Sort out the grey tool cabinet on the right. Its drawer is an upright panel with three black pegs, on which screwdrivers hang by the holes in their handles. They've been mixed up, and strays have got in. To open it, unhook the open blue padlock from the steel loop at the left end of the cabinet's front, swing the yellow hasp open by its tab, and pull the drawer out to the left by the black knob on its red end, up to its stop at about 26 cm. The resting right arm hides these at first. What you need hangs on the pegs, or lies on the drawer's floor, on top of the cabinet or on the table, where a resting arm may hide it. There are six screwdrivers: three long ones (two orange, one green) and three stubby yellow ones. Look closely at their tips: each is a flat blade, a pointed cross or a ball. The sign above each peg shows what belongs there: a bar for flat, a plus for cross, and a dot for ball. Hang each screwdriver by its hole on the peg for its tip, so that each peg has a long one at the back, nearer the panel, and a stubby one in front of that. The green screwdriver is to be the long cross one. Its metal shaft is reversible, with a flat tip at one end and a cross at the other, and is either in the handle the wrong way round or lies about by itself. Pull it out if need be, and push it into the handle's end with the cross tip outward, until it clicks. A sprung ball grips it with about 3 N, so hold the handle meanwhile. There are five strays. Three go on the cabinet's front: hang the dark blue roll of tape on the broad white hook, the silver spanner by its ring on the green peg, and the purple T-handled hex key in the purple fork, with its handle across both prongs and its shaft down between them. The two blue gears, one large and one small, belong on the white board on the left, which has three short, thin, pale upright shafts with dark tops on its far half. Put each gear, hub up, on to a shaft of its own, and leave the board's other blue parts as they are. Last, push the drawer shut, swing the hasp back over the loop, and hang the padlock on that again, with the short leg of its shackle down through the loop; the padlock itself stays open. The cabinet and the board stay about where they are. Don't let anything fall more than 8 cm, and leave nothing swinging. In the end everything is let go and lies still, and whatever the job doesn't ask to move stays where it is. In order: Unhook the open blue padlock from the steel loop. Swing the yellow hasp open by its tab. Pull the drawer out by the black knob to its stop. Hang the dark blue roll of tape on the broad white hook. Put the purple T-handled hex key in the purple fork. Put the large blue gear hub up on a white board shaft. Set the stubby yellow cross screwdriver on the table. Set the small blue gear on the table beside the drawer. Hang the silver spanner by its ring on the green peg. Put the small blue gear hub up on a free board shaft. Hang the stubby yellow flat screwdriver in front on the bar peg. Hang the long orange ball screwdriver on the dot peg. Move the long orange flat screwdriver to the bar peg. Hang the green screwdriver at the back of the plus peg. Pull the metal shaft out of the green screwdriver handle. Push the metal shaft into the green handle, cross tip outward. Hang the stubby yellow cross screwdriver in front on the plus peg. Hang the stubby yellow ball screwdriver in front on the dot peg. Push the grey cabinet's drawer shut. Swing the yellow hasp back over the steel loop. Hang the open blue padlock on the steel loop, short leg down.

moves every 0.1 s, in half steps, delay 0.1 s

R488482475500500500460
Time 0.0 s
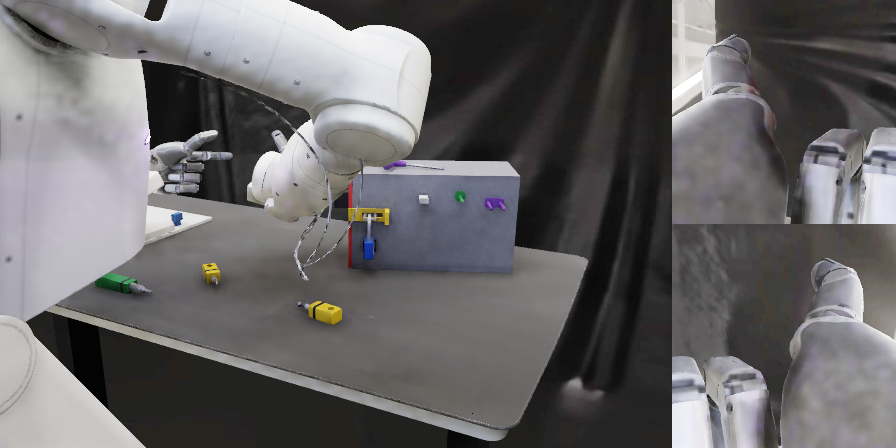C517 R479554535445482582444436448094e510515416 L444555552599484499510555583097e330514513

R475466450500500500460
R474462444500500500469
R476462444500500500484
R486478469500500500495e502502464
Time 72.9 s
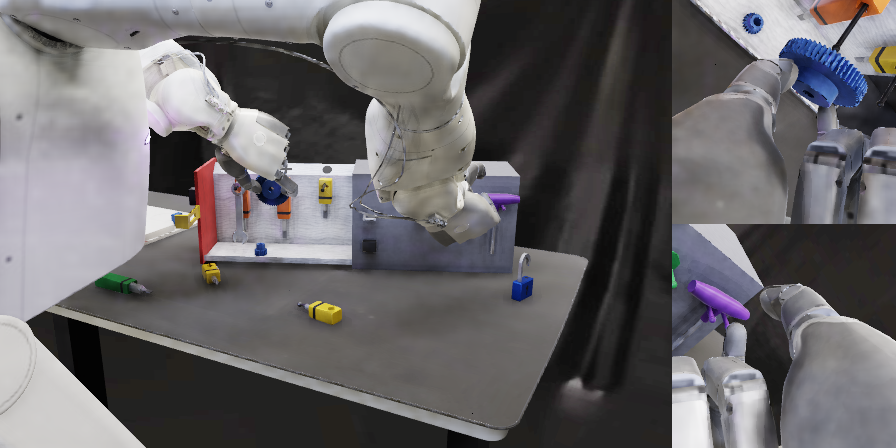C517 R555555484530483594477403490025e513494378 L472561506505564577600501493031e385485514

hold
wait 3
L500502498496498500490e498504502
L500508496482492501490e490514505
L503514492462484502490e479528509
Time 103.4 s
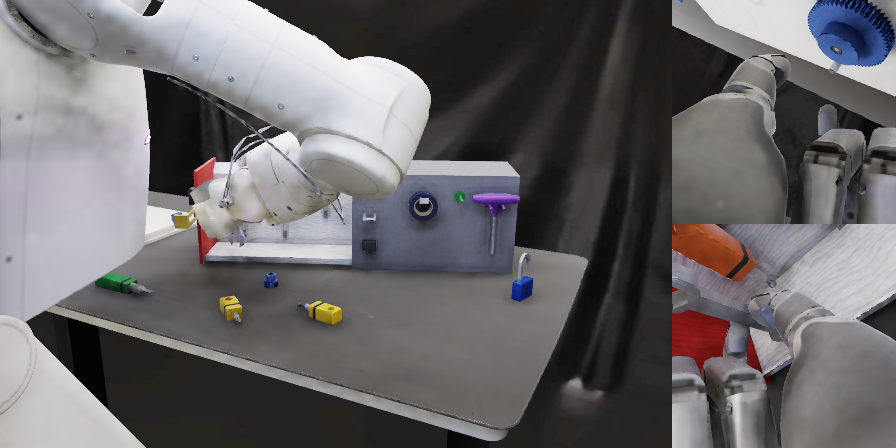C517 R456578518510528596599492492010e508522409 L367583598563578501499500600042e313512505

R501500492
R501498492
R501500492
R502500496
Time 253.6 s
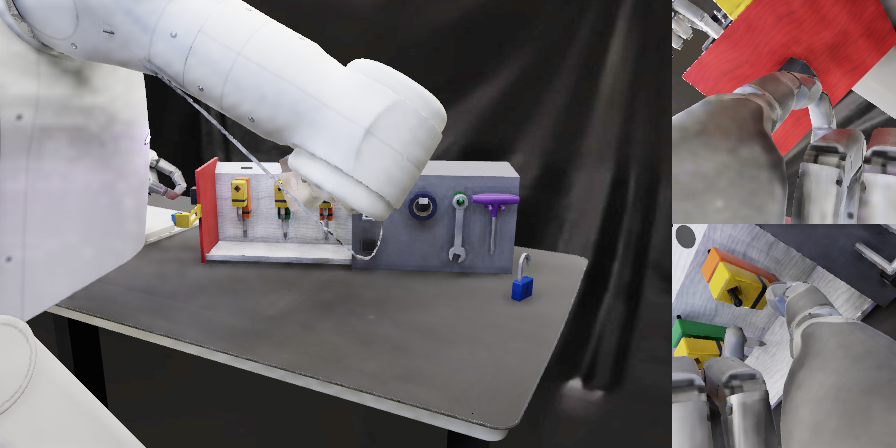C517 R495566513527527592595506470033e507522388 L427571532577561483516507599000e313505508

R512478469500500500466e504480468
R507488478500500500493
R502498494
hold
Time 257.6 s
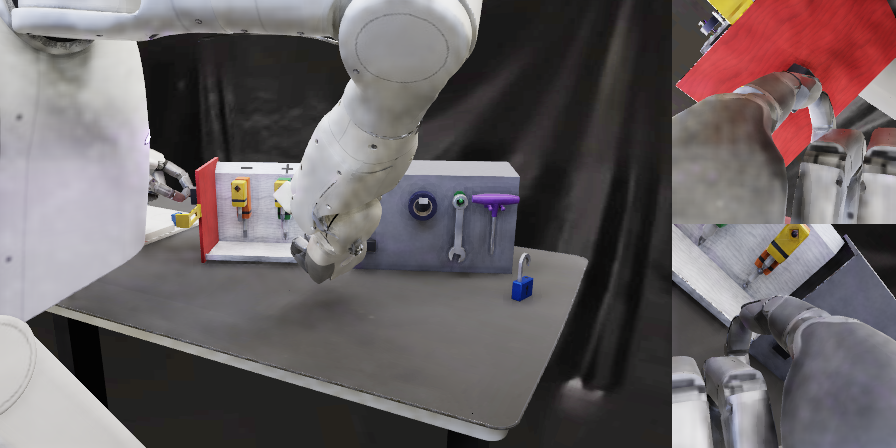C517 R496574489468499595499400499000e516494387 L431572532578561483516507599000e316508509

L522500499
L526500498
L522498497
L522498497
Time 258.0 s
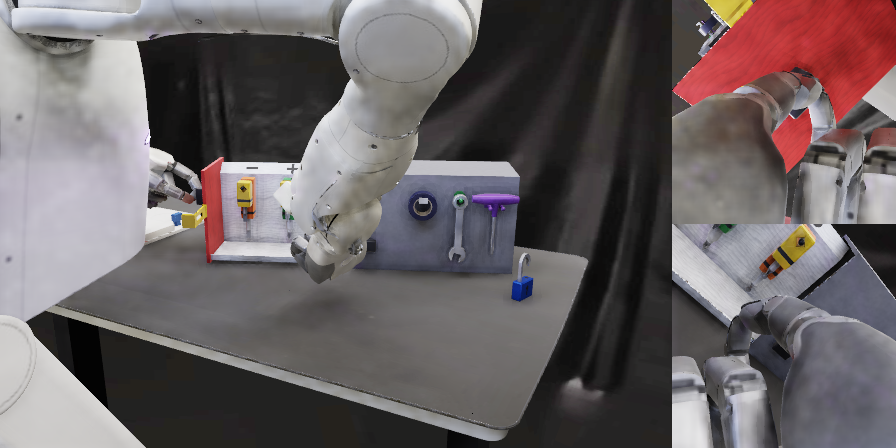C517 R496574489468499595499400499000e516494387 L436572531577561484515507599000e320509510

L528500498
L530500498
L528498496
L524498498
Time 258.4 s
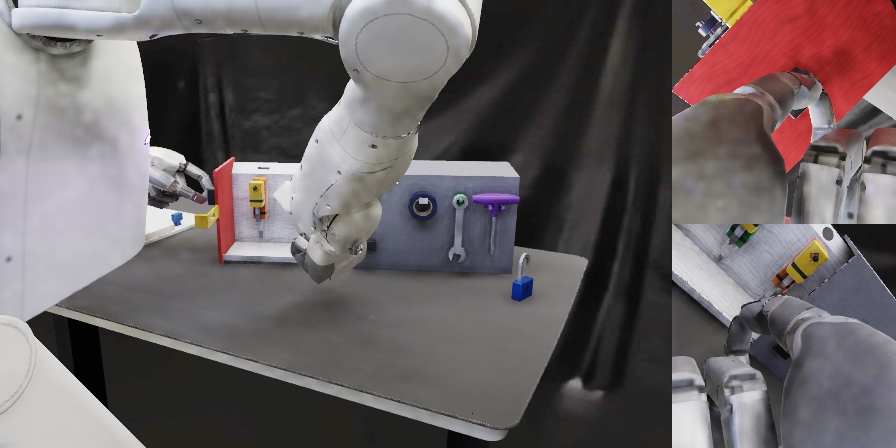C517 R496574489468499595499400499000e516494387 L442572531577561484515507599000e324511512

L526498498
L528498498
L528498496
L528498496
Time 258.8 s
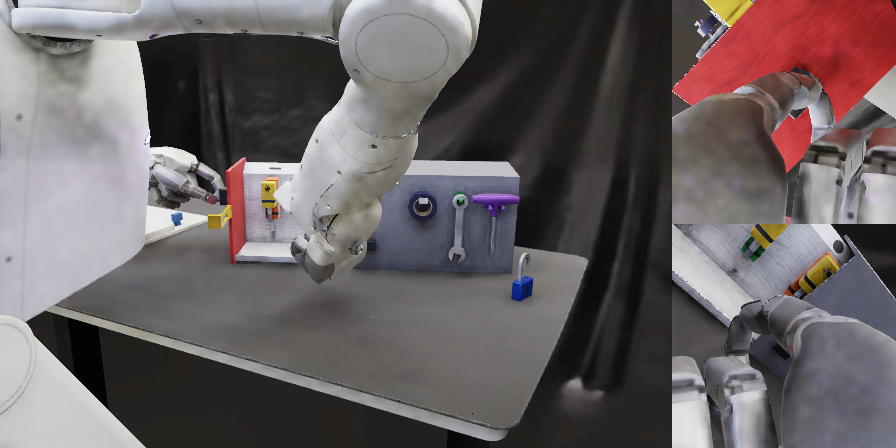C517 R496574489468499595499400499000e516494387 L447572530577561483515507599000e329513513

L528498498
L524498498
L524498498
L528498498
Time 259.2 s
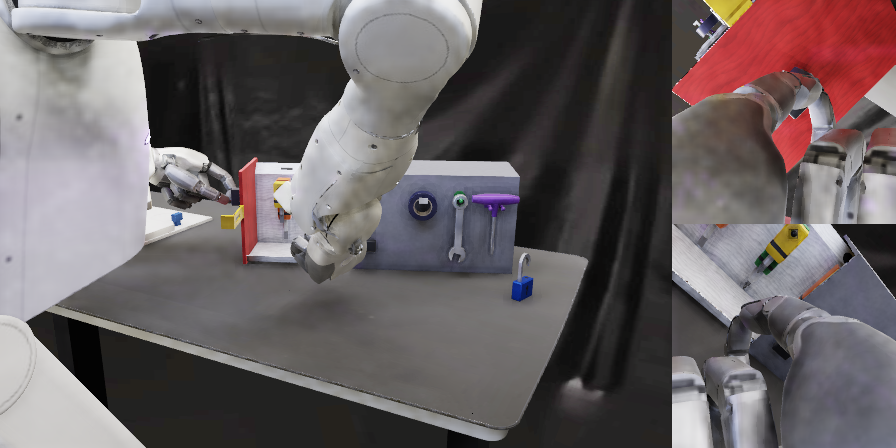C517 R496574489468499595499400499000e516494387 L452572530577561483515507599000e334514514

L528498496
L528498496e530496508
L530500496e532496508
L524498498
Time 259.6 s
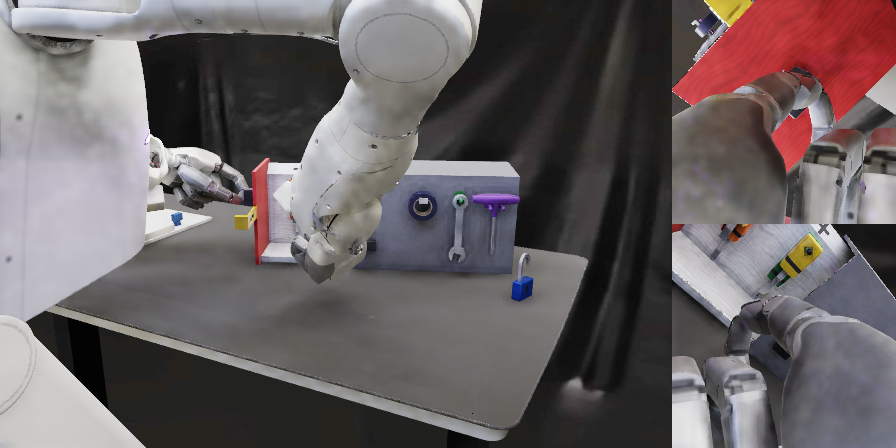C517 R496574489468499595499400499000e516494387 L459572530577561484515507599000e339514515

L524498498
L526500496
L528500496
L528498496
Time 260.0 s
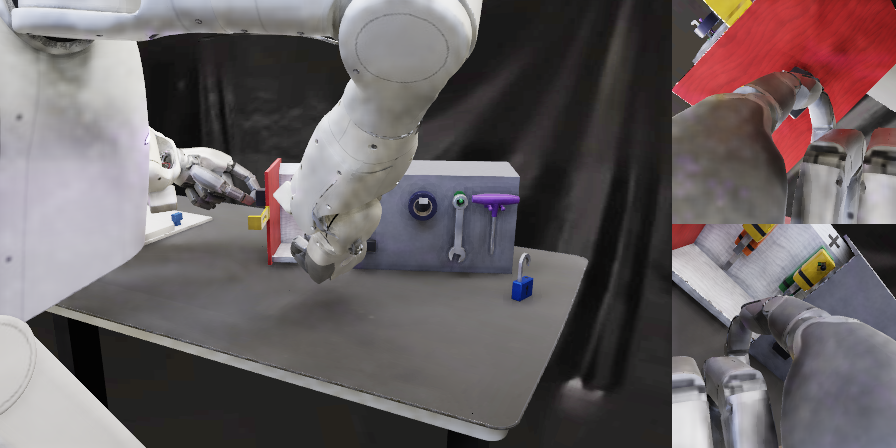C517 R496574489468499595499400499000e516494387 L464572529577561484515507599000e344515516

L528498496
L524500498
L524500498e528492504
L526498496e530490506
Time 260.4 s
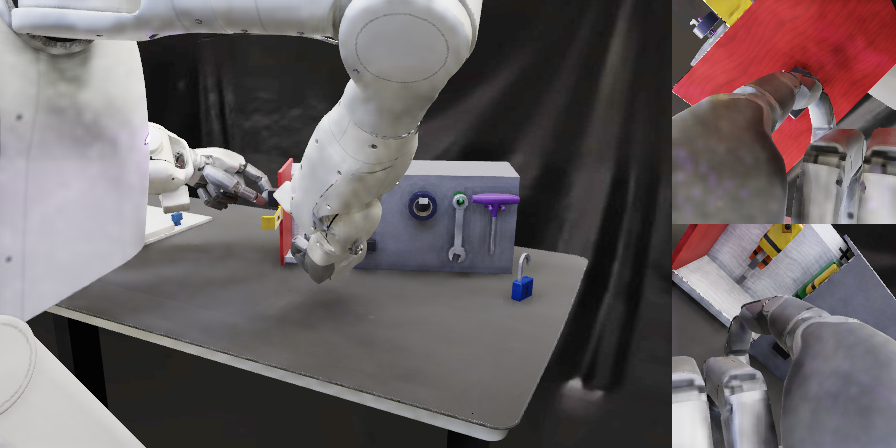C517 R496574489468499595499400499000e516494387 L469573529577561484515507599000e350516516

L528498496
L528498496
L528498496
L524500496
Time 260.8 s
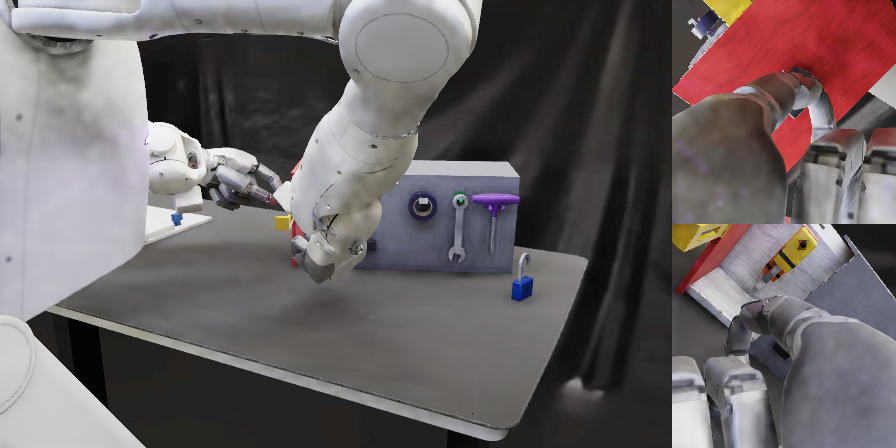C517 R496574489468499595499400499000e516494387 L474572528577561484515507599000e355515516

L524500496
L528498496
L528498496
L528500496e532492500
